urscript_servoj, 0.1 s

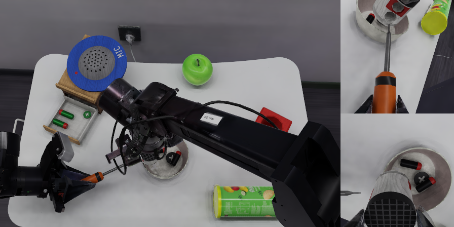R joints 53 122 95 -56 6 24, 283 30 125, 12 5 -99, 45 -89 1, 48. L joints 1 98 23 1 59 41, 224 160 80, 14 -86 -49, -78 -40 48, 20. Camera 7 0 865, 43 -2 -90, 0 -100 2
servoj([0.9180, 2.1223, 1.6645, -0.9752, 0.0995, 0.4232]) # right
rq_move(116) # right
servoj([0.0176, 1.7043, 0.4065, 0.0233, 1.0312, 0.7091]) # left
rq_move(197) # left

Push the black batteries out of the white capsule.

rq_move(146) # right
servoj([0.0187, 1.6998, 0.4054, 0.0216, 1.0298, 0.7093]) # left
rq_move(255) # left
